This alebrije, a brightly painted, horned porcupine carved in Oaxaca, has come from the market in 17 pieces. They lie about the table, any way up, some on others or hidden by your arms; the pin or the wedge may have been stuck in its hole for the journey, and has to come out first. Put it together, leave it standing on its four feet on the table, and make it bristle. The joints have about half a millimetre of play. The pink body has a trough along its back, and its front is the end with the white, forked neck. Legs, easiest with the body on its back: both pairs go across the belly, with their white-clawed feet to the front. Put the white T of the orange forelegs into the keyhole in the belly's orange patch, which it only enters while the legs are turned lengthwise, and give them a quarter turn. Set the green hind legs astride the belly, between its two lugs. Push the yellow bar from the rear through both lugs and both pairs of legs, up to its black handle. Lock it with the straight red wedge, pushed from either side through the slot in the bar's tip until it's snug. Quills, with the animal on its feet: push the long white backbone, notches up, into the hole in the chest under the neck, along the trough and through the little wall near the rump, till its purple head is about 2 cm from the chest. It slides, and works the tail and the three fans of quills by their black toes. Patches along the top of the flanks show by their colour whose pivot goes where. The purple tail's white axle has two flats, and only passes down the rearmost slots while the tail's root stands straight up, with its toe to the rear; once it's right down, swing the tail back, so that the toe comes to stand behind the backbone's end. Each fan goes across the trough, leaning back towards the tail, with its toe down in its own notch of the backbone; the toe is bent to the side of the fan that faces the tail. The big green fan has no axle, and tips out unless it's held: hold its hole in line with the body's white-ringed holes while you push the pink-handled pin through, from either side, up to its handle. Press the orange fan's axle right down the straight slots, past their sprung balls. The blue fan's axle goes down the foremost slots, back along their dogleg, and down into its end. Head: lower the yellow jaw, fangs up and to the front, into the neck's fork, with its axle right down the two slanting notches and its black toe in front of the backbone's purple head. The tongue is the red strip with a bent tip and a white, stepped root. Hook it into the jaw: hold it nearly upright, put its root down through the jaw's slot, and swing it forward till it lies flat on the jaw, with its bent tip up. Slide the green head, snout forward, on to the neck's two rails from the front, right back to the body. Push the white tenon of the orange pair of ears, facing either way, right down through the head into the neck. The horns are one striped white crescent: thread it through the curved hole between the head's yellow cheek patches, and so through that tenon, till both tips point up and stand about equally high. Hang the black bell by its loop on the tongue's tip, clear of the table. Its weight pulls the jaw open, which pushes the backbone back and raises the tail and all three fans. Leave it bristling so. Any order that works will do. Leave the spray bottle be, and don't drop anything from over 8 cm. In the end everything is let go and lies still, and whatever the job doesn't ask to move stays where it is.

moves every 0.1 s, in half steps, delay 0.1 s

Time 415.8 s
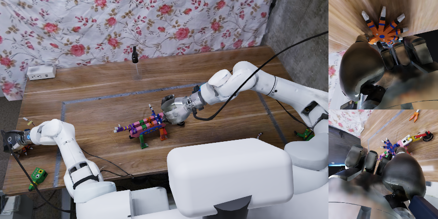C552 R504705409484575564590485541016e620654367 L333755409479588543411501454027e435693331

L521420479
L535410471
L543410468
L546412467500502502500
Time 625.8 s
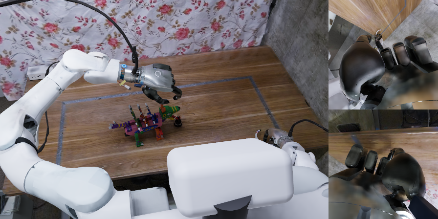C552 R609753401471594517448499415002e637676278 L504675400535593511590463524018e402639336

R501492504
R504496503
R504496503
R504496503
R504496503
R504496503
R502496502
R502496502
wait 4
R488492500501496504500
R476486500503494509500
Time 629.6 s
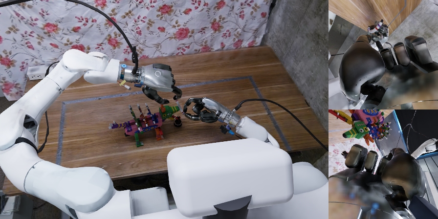C552 R517697402406507467534530411001e616702314 L504675400535593511590463524018e402639336

R480488501503494509500
R490496498
hold
hold
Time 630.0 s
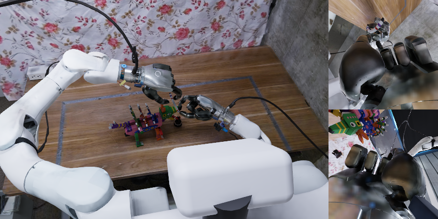C552 R513695402407504464535533413001e611703318 L504675400535593511590463524018e402639336

hold
L504508503502498500500
L508518503
L512530502502498500500
L514534502
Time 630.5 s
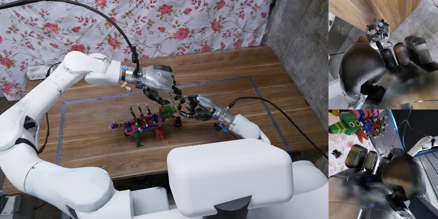C552 R512695402407503464535533413001e611704318 L505678401535593513590463525018e402640336

L514530500502498500500
L510518500
L509514497
L506516503
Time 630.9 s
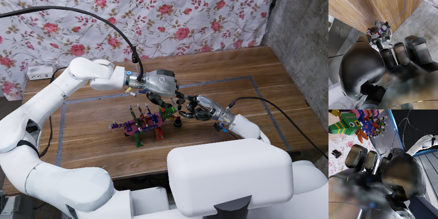C552 R512695402407503464535533413001e611704318 L507682401534593515589463525018e402642335

L508516501
L508514501
L506514501
L506516501
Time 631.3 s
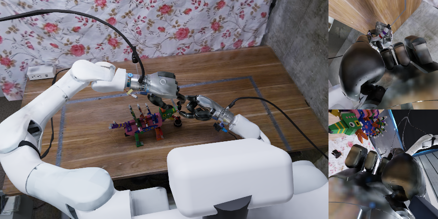C552 R512695402407503464535533413001e611704318 L508685401534593515589463525018e403644336

L506512501
L504508501
L502506500
L502506502
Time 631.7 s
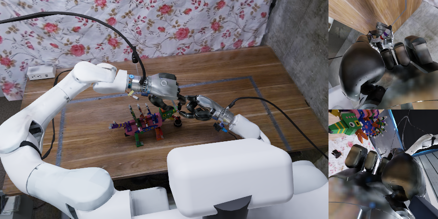C552 R512695402407503464535533413001e611704318 L509687402534593515589463525018e403645336

L502504500
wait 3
L500504498
L499504496
L498502498500500500494
L498502500500500500494
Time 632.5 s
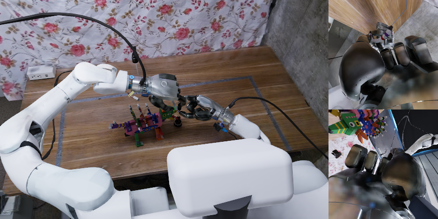C552 R512695402407503464535533413001e611704318 L509687401534593515589463525018e403645336

hold
hold
hold
hold
L500500500500500500486
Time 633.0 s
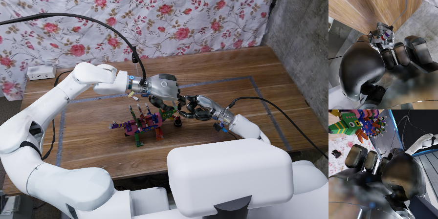C552 R512695402407503464535533413001e611704318 L509687401534593515589463525015e403645336

L500500500500500500486
hold
hold
hold
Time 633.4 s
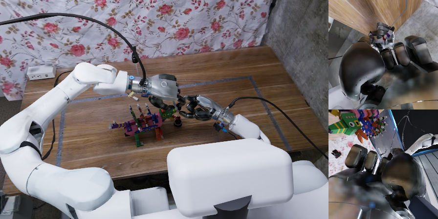C552 R512695402407503463535534413000e611704318 L509687401534593515589463525005e403645336

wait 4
R500500502500500498519
R500500502500500500519
R500500500500500500511
hold
hold
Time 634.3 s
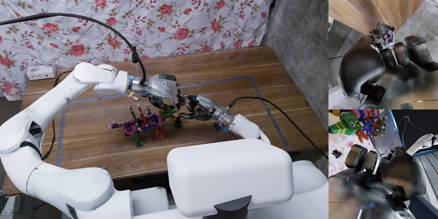C552 R512695402407503464535533413016e611703319 L509687401534593515589463525005e403645336

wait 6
R508500503 L495512505499498504498
R515500506 L492524511500494510498
R523512522497502493500 L487544520499490520498
R527522537496504489500 L484556524498490524498
R521518534498502490500 L489542519501492518498
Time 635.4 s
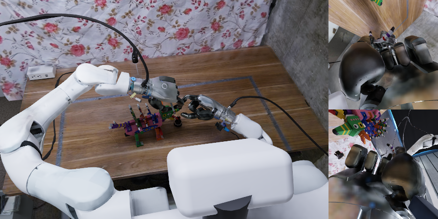C552 R515697404407505464536531412016e612703320 L506694404524596516591472530005e404645336

R512528538496502487521 L489540521501492518498
R508542550493504483521 L486546524501492522498
R506548552491504480510 L488550524499492520498
R504548551491504478500 L490542525500494514498e518518517
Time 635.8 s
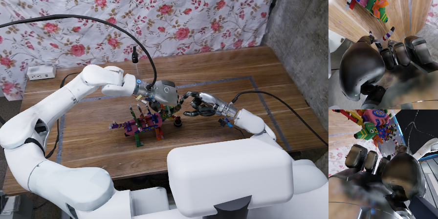C552 R518704412407513465537523410035e613701324 L503704409509598517592486536005e406645339

R504550553491504478500 L490536525500496512498e516520515
R504550553491504478500 L493536521498496510498
R502550553489504478500 L498526514
R499546548491504480500 L501516508
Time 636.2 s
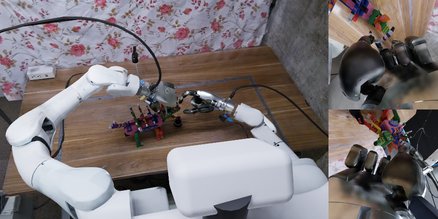C552 R518714422409524467537511408036e613699330 L500711414500599517592493540005e408648342

R498538542493504483500 L499510506
R498524526496502489500 L500508502
R488518514497500493500 L500504500
R480522509 L503504496
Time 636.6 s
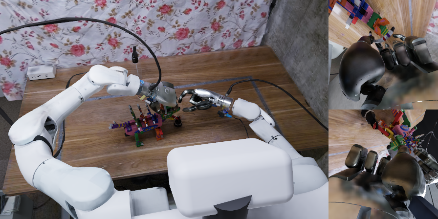C552 R518721429411532467535503406036e611698335 L500713416499599517591494540005e409648343

R479520507499500496500 L503502496
R485514504499502496500e501496508
R488506502
R486506496
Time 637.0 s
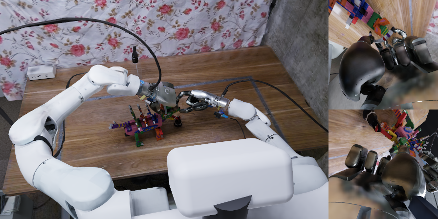C552 R515725431412534468534500406036e610698337 L500713415499599517591494540005e409648343

R484506496
R484504496
R488502496
R490502496
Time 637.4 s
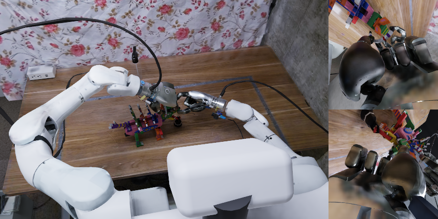C552 R512726430412534468535500406036e610698337 L500713415499599517592494540005e409648343

R492504497
R494504497500500500463
R496502499500500500463
R498500500500498500484
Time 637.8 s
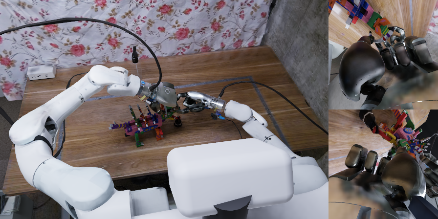C552 R511726430412534468534500406020e609698336 L500713415499599517592494540005e410648343

R498500498500498500484
R496500497500500500484
hold
hold
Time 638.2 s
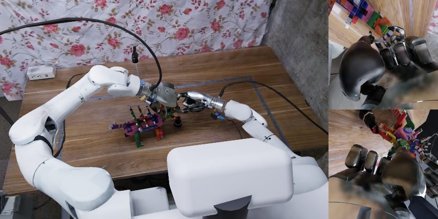C552 R511726430412534468534500406020e609698337 L500713415499599517592494540005e409649343

hold
hold
L500502500504500501499
L500504500510500502499
L498506500514500502499
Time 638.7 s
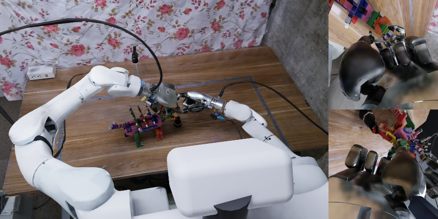C552 R511726429412534468534500406020e609698336 L500713415499598518592494539005e409649342

L498506500516500502499
L498506500517500505499
L498506498519498505499
L498504498516498502499
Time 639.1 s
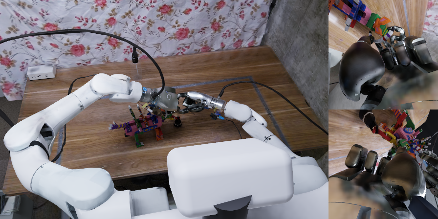C552 R511726429412534468534500406020e609698336 L500715415496595530592492538005e406650339

L499506496510500502499
hold
hold
L497496506
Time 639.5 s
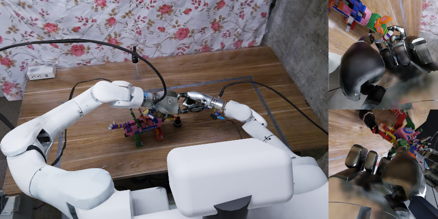C552 R511726429412534468534500406020e609698336 L500716414494593536593492537005e405652336

L497496506
L499498504
L499498504
L499498504
L497498504
L497498504
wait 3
L497498504504500499499
L497500504
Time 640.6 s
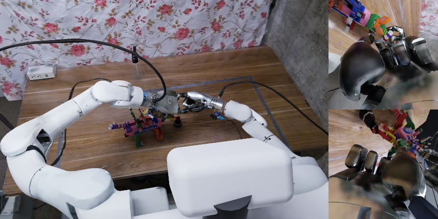C552 R511726429412534468534500406020e609698336 L500716415494593537593491537005e405652336

L500504498508500501499
L500506498514500504499
L500506498517500505499
L501508496517500507499
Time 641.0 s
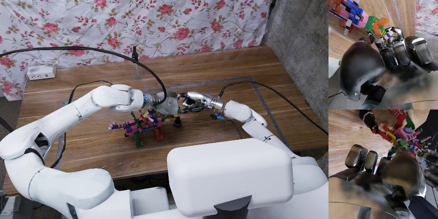C552 R511726429412534468534500406020e609698336 L500716415493590544593490536005e403653333

L501508496515498506499
L500508498515498506499
L498510498517500507499
L498508498517500507499
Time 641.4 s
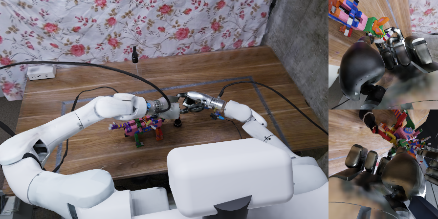C552 R511726429412534468534500406020e609698336 L500717415489583555593490535005e402655330

L498508498517500507499
L498510502517498507499
L498508500514498504499
L498506498510500504499
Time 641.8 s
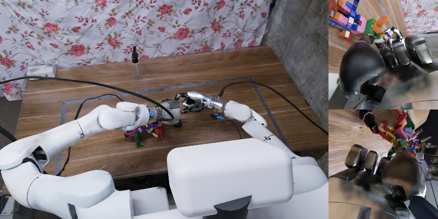C552 R511726429412534468534500406020e609698336 L500719415485575564594490534005e401657327

L498504498
hold
hold
hold
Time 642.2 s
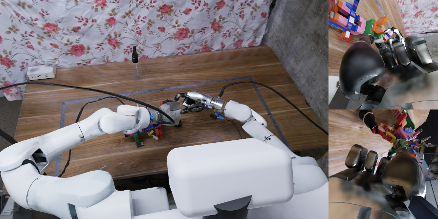C552 R511726429412534468534500406020e609698336 L500719415484573567594490533005e401658326

L498504500504500501499
L498504502508500503499
L498506502514500504499
L498508502517502507499
L498510500517502507499
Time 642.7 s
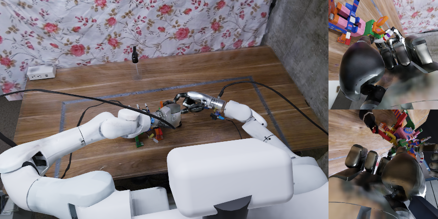C552 R511726429412534468534500406020e609698336 L500720416483567572594490531005e401659325

L498510500517500507499
L498510502517500507499
L498510502515500506499
L498508502515498506499
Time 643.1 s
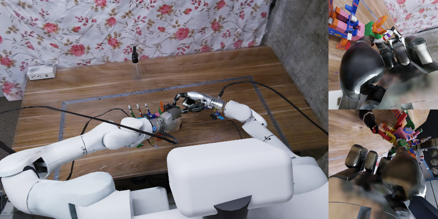C552 R511726429412534468534500406020e609698336 L499721416480556581595491529004e401663322

L498508502517498507499
L498510502517500507499
L498510502517500507499
L497510504517498507499
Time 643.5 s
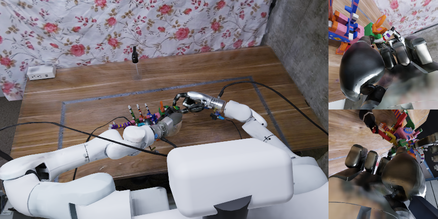C552 R511726429412534468534500406020e609698336 L499722417478543587596493528004e401666321

L497510506517498507499
L497512506517500507499
L495512503515500506499e506526485
L496510501512498504499e506524487
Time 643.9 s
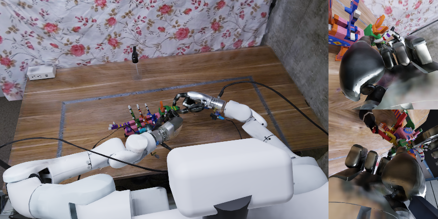C552 R511726429412534468534500406020e609698336 L499723418476530592596494527004e403669319

L496510501510498504499
L498508502
L498506502
L498504502
